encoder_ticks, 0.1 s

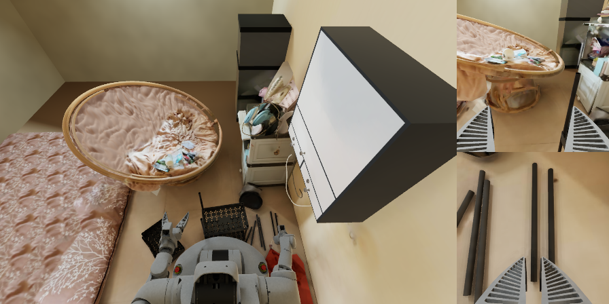R joints -47 -10 20 -57 -23 -37 30, 414 -422 46, 34 1 -94, 3 -100 0, 22. L joints 107 -1 -6 -167 -3 43 -4, 402 253 551, 92 0 -39, 0 -100 0, 119. Camera -63 -28 1652, 65 -1 -76, -1 -100 1
1517,1938,2279,1401,1791,1622,2386,22,3262,2033,1975,150,2008,2537,2001,119

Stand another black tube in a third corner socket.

1517,1939,2280,1398,1792,1623,2384,24,3262,2033,1975,150,2008,2537,2001,119
